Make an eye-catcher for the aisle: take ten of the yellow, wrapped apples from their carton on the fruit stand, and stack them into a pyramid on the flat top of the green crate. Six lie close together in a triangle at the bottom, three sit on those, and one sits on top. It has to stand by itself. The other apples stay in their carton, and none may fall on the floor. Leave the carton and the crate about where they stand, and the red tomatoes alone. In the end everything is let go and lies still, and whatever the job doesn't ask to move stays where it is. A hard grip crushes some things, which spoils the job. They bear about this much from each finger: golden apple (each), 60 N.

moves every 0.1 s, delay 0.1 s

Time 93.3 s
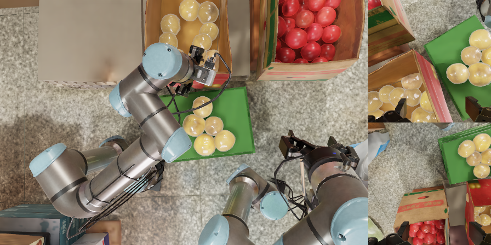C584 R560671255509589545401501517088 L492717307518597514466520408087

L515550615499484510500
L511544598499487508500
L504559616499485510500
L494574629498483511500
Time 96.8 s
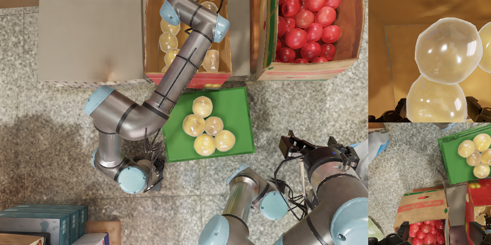C584 R560671255509589545401501517088 L482783389489599510498510401087

L499508500
L499505500501500500460
L500502500501500500460
L500501500501500500460
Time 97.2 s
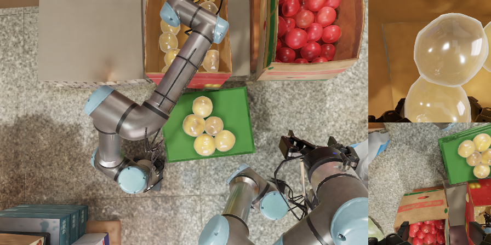C584 R560671255509589545401501517088 L482786389489599510498510401081

hold
L500497499500500500460
L501497499500500500460
L501491499500500500460
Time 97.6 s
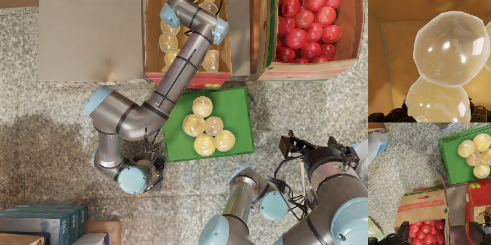C584 R560671255509589545401501517088 L482786389489599511498511401074

L502486498
L502480498
L502478498
L503476498
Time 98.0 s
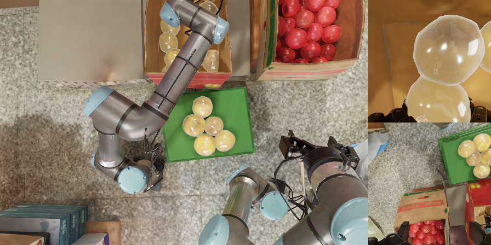C584 R560671255509589545401501517088 L482782389489599511498510401074

L503475498
L503475498
L503475498
L502481499
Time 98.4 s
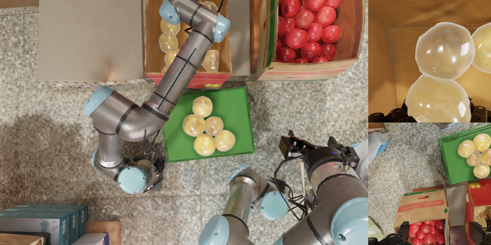C584 R560671255509589545401501517088 L483776388489599511498511401074

L501487499
L501493500
L500497500
hold
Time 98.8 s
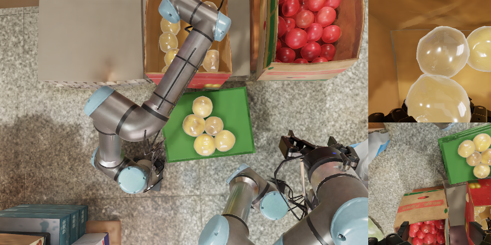C584 R560671255509589545401501517088 L483773388489599511498511401074

hold
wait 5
L504492491499499499490
L512465465499499498490
L521430426497497496490
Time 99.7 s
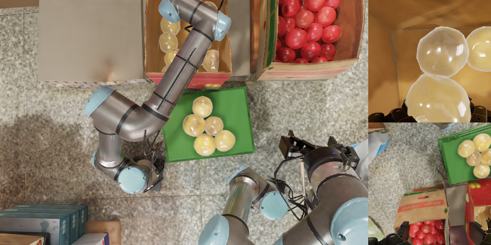C584 R560671255509589545401501517088 L483773387489599510498510401074

L525392382496496493490
L520405394497496494490
L512429418497497496490
L505420398497497495490
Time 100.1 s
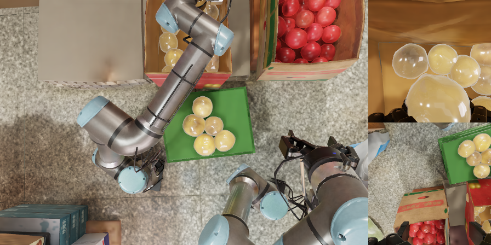C584 R560671255509589545401501517088 L489751364494600507502508400074

L496408371495496495490
L494421387496496495490
L493440413497497497490
L484440404496497497490
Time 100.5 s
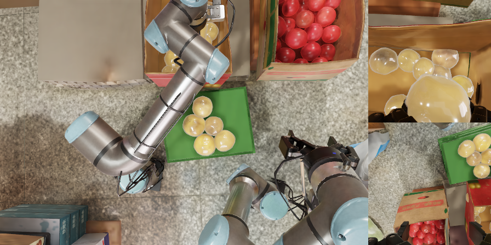C584 R560671255509589545401501517088 L489732339497600504505504400074

L478442400496497497490
L477447406496497497490
L480460428497497497490
L486475454498498498490
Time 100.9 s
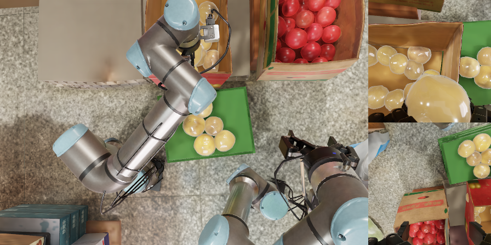C584 R560671255509589545401501517088 L484719318499600501507501400074

L492487474
L496493487
L498496493
L499498496
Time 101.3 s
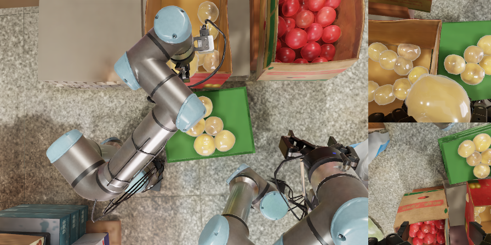C584 R560671255509589545401501517088 L482716312500600500508500400074

L499499497
hold
hold
hold
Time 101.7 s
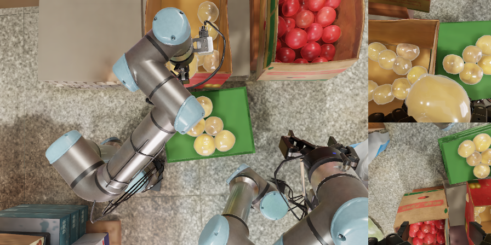C584 R560671255509589545401501517088 L482716311500600500508500400074

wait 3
L502502498
L505507488500499501490
L510515474500497502490
L514524456500494503490
L516536438500492504490
